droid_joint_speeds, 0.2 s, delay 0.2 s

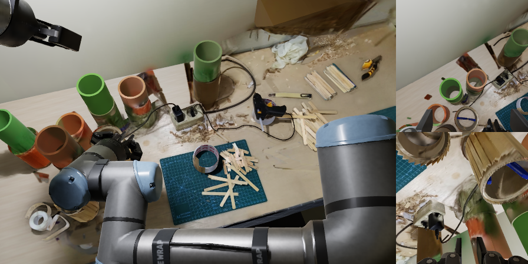R joints -17 -115 -84 -79 48 -65, 487 113 221, 61 -30 -73, 59 79 17, 21. L joints -93 -89 -70 -85 79 25, 555 170 547, 43 -22 -88, -51 -86 -3, 87. Camera 94 20 1010, 41 -11 -90, -26 -96 0

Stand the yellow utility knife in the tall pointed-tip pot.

[-0.52, 0.59, -0.98, 1.75, 0.65, -0.18, 0.67, 0.00, 0.00, 0.00, 0.00, 0.00, 0.00, 0.00]
